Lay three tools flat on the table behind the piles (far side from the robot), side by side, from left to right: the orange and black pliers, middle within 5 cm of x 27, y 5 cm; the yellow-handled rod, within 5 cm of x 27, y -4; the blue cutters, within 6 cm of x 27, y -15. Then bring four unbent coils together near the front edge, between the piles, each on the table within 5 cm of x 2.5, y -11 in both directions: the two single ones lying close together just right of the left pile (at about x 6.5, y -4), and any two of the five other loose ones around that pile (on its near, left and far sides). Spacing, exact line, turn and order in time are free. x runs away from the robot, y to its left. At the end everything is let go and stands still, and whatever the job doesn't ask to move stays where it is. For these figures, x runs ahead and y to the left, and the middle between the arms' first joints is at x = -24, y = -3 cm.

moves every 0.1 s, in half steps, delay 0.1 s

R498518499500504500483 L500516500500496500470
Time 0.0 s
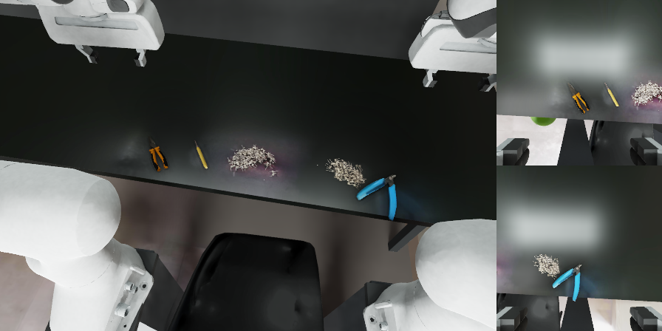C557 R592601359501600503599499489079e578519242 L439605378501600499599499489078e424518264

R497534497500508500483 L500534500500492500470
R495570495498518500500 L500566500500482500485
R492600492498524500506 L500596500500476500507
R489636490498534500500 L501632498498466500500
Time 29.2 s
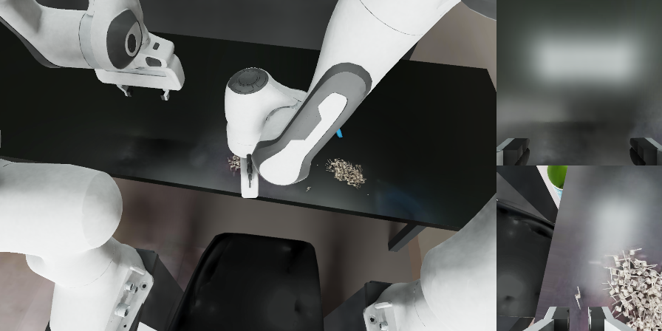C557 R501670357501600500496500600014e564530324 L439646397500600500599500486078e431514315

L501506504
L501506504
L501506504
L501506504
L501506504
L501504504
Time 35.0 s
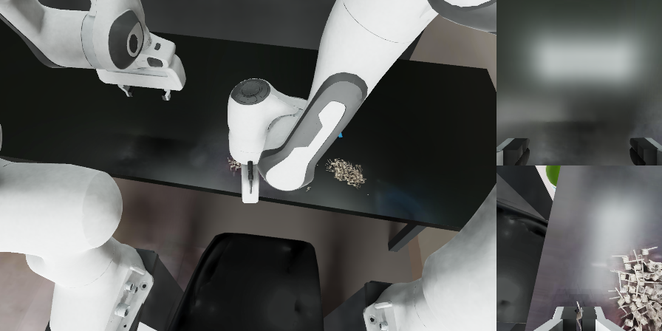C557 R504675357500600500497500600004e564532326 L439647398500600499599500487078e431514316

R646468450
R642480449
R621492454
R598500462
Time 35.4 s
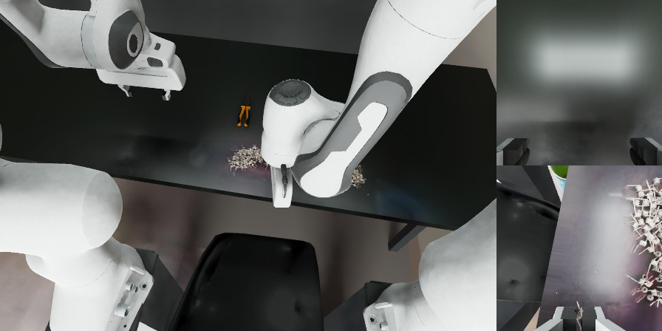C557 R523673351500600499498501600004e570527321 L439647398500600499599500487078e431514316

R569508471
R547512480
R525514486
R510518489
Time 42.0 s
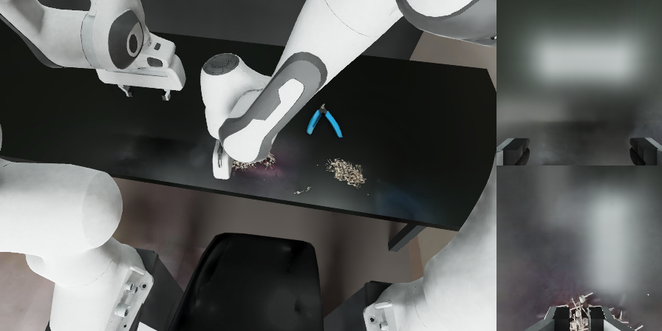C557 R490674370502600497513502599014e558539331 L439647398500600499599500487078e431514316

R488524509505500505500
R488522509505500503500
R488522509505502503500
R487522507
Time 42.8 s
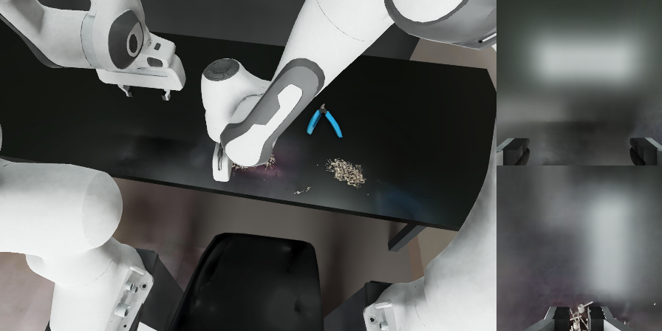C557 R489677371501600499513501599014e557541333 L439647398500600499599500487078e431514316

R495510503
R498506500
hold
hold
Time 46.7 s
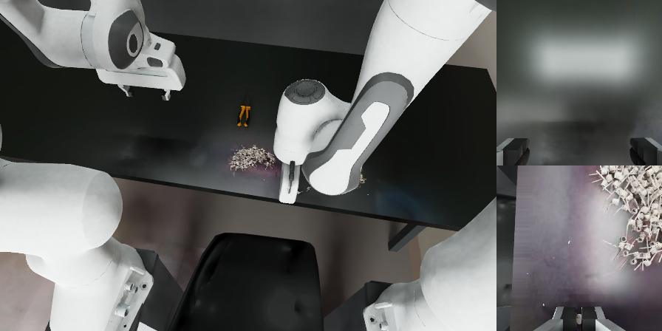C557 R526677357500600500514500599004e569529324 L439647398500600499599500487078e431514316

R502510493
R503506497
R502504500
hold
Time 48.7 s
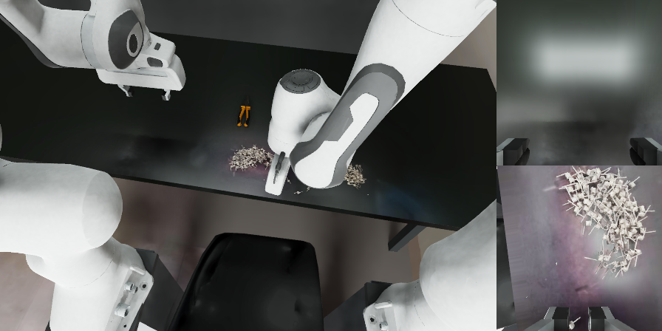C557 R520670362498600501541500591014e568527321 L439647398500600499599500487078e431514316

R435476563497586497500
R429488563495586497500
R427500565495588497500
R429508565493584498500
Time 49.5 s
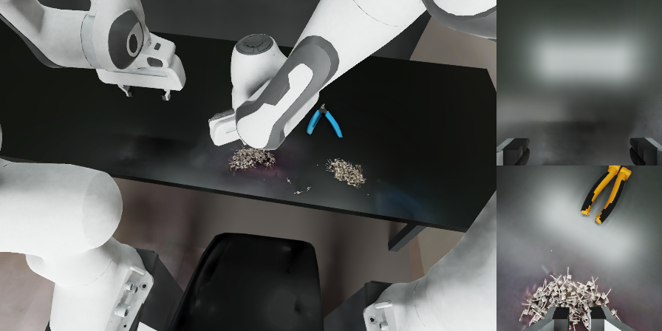C557 R501667380499600502594500534014e559532324 L439647398500600499599500487078e431514316

R478524520494530499500
R488520509494518499500
R494512501494510499500
R496506499496506499500
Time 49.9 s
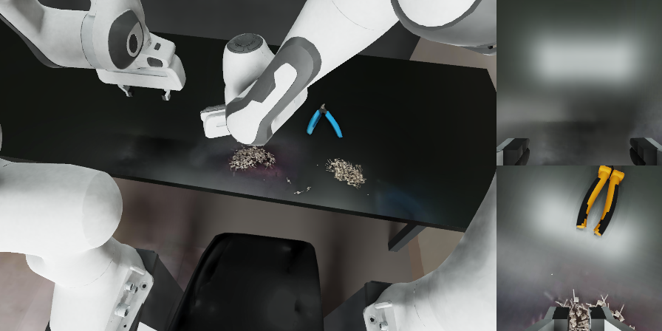C557 R499670383499600502597500523014e556535326 L439647398500600499599500487078e431514316

R497500497496504499500
R497498497
R497498497
R499498496
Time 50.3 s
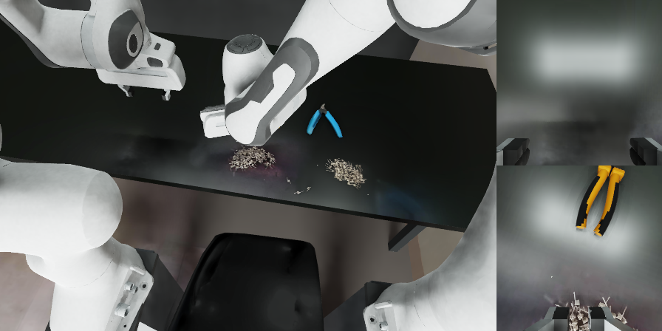C557 R498670383499600501598501521014e556536327 L439647398500600499599500487078e431514316

hold
hold
hold
hold
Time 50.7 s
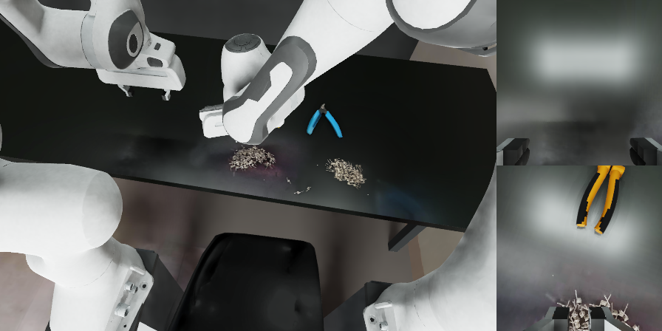C557 R498670383500600500598500520014e555536327 L439647398500600499599500487078e431514316

hold
R500512500
R500524500
R500534500
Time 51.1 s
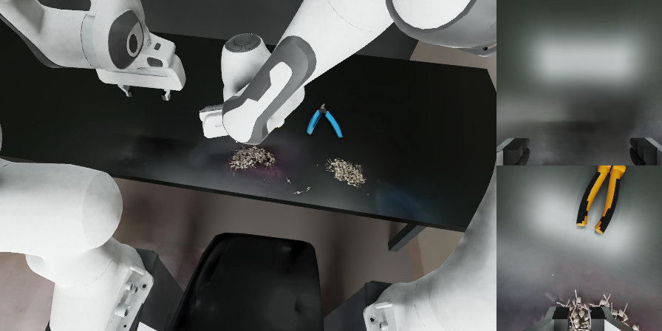C557 R498671383500600499598500521014e555537327 L439647398500600499599500487078e431514316

R498540500
R497538503
R495534505
R494524508
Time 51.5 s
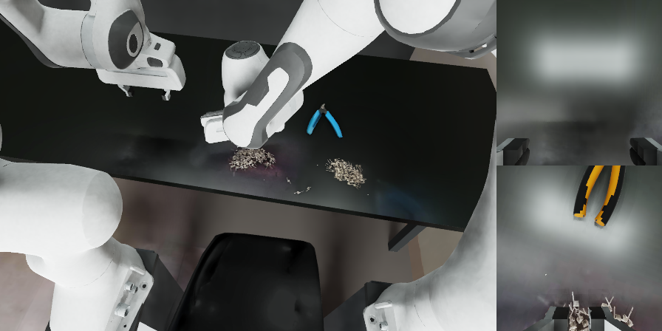C557 R499675382501600498598499521014e554539329 L439647398500600499599500487078e431514316

R494516508
R494510508
R495506505
R495506505
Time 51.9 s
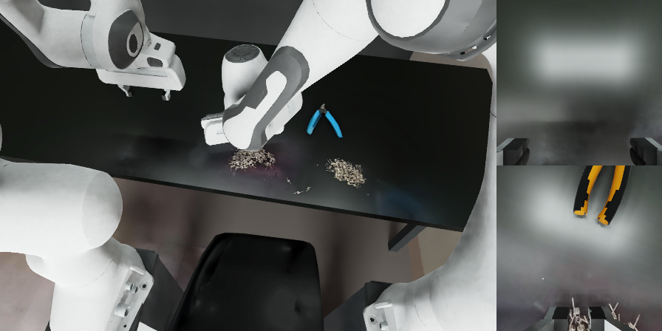C557 R499677382501600498598500521014e553540330 L439647398500600499599500487078e431514316

R497508503
R500508502
R500506500
R500504500
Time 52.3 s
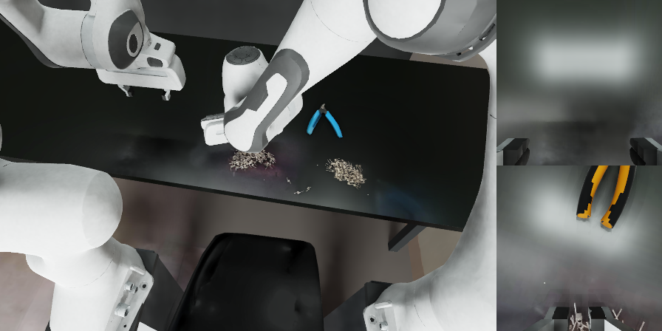C557 R498678383500600499598500522014e553541330 L439647398500600499599500487078e431514316

hold
R500502500
hold
hold
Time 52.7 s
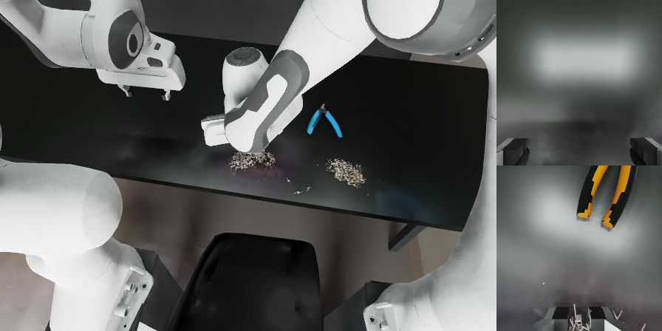C557 R498678383500600500598500522014e553541330 L439647398500600499599500487078e431514316

hold
hold
hold
R500502500
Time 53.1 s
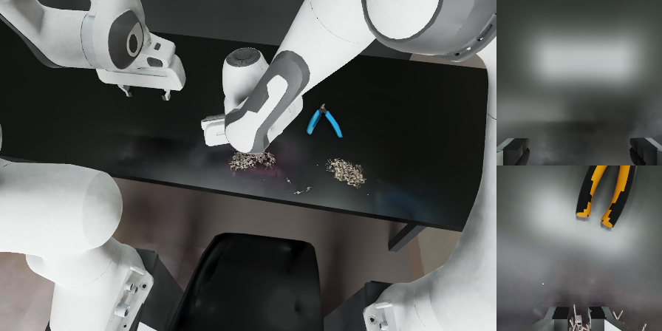C557 R498678383500600500598500521014e553541330 L439647398500600499599500487078e431514316

R500504500
hold
hold
hold
hold
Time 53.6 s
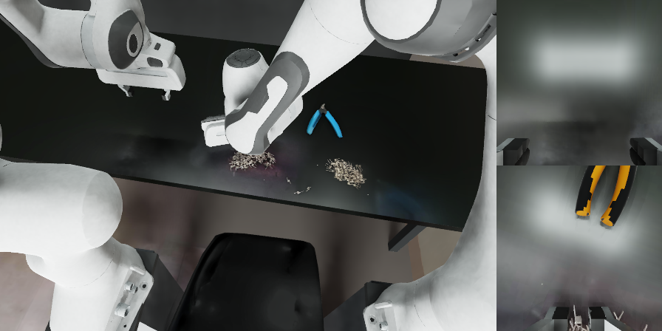C557 R498679383500600500598500521014e553541330 L439647398500600499599500487078e431514316

hold
R500500500500500500485
R500500500500500500485
hold
hold
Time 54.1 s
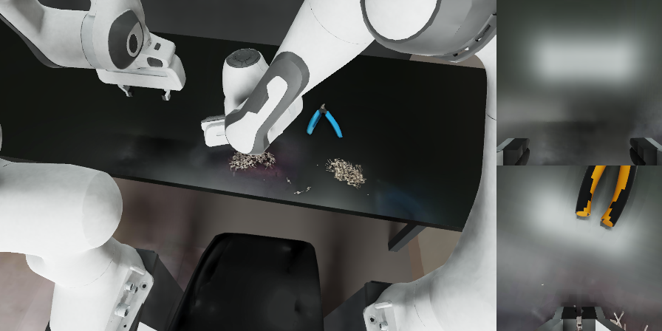C557 R498679383500600500598500521004e553541330 L439647398500600499599500487078e431514316

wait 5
R500484500
R502468500
R524456482
R548446461
R586448430
R617452406
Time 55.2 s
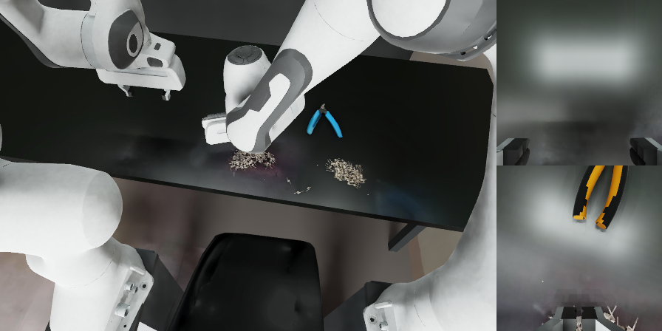C557 R501675381500600501598500521004e555537328 L439647398500600499599500487078e431514316

R639462388
R652470379
R643478385
R629482395
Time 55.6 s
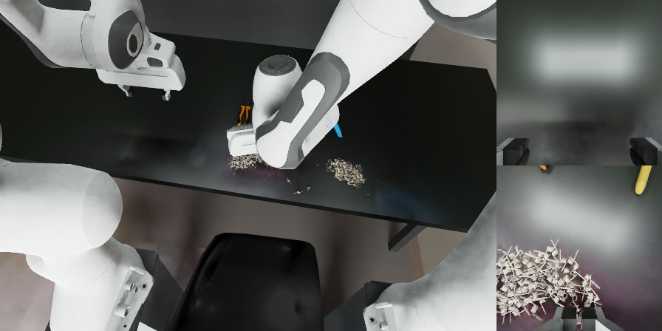C557 R519674367500600499598500519004e561530322 L439647398500600499599500487078e431514316

R605488415
R584494430
R562502450
R545510464
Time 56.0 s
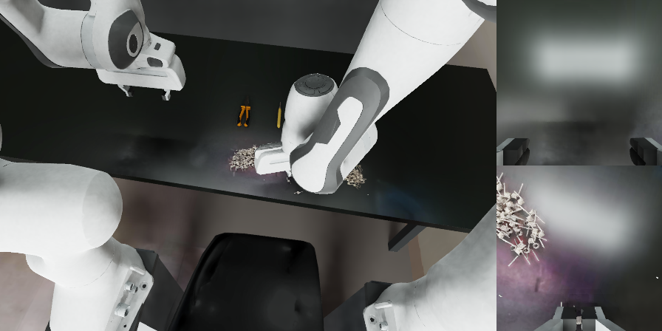C557 R532675357500600499598500519004e564526318 L439647398500600499599500487078e431514316

R527512477
R515516484
R507516488
R504518491
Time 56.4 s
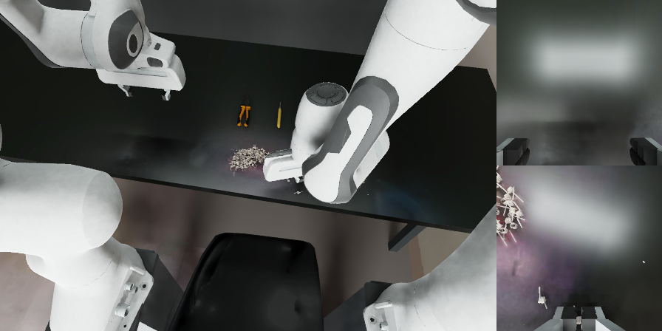C557 R535677355500600500598500521004e564527319 L439647398500600499599500487078e431514316

R504512491
R502508493
R503504495
R503502497
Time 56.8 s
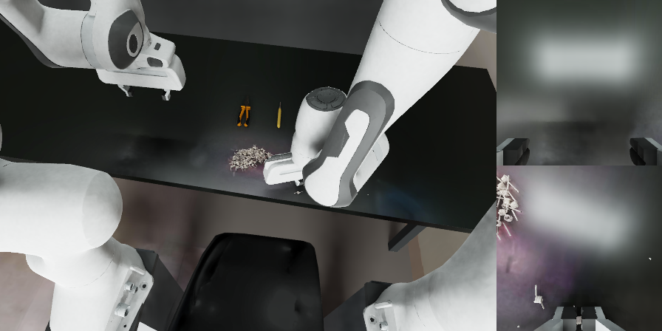C557 R535678354500600500598500521004e563528320 L439647398500600499599500487078e431514316

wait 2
R501500498500500500514
R501500498500500500511
R501500498500500500510
hold
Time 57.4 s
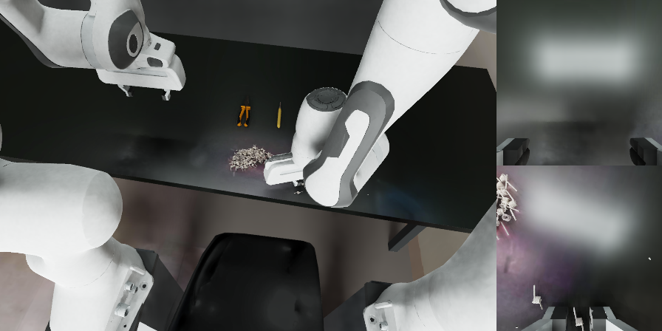C557 R536678355500600500598500521016e563528320 L439647398500600499599500487078e431514316

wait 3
R501486498
R500472498
R508446498
R518420498
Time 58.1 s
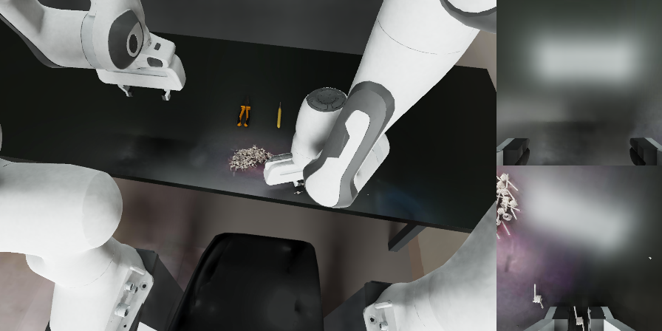C557 R535677354499600500598501521014e565526318 L439647398500600499599500487078e431514316

R554402493500500498540
R588392491499498496540
R616400484499498494540
R629410479501498494528
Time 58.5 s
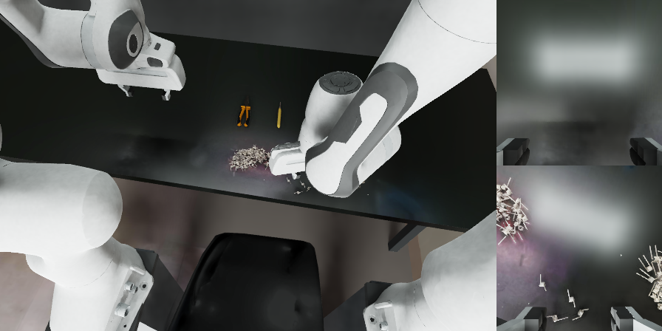C557 R542666355498600500598502520061e572520308 L439647398500600499599500487078e431514316

R618428475501496494516
R603442475501494496505
R579454477499494496500
R565462480
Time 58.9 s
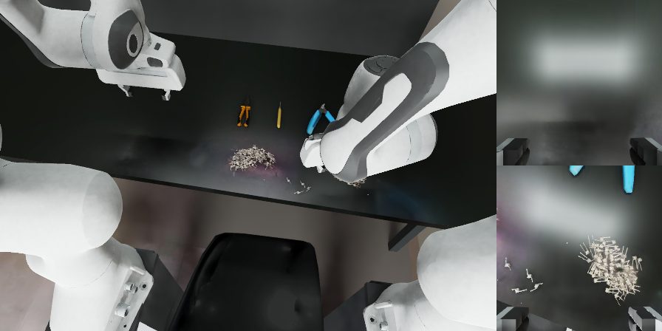C557 R557658353499600501598501520077e576514294 L439647398500600499599500487078e431514316

R552470483
R544474487
R532480488
R522486490
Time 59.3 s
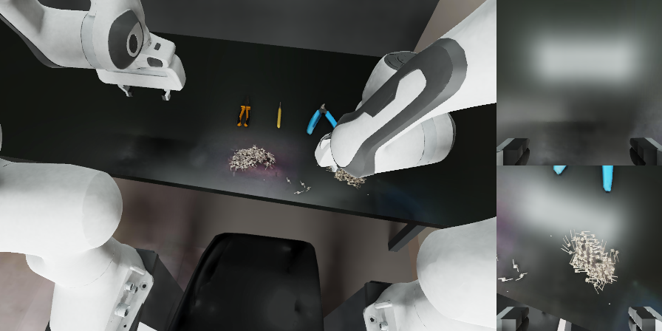C557 R563655352500600501598500520077e576513288 L439647398500600499599500487078e431514316

R514488490
R510490491
R511490493
R511490493
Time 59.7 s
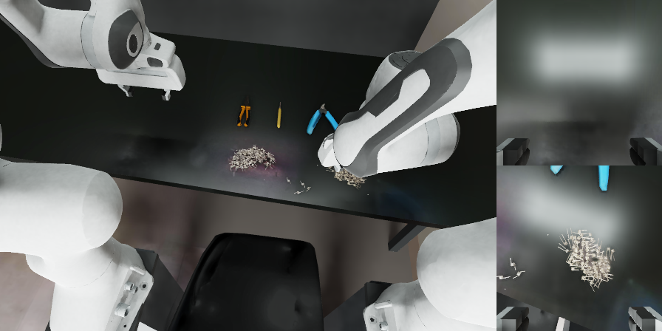C557 R563655352500600501598500521077e576512286 L439647398500600499599500487078e431514316

R509490494
R505492497
R501496498
hold
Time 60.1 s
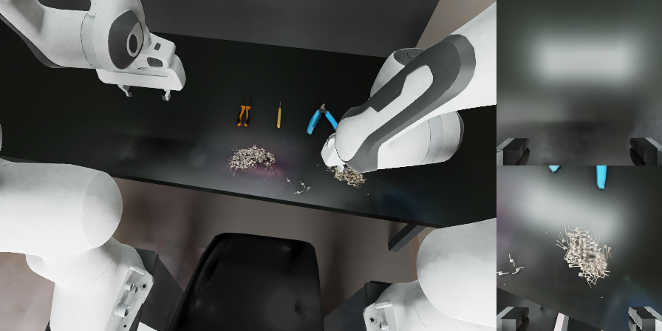C557 R565654351500600500598500521077e576512284 L439647398500600499599500487078e431514316

hold
hold
hold
hold
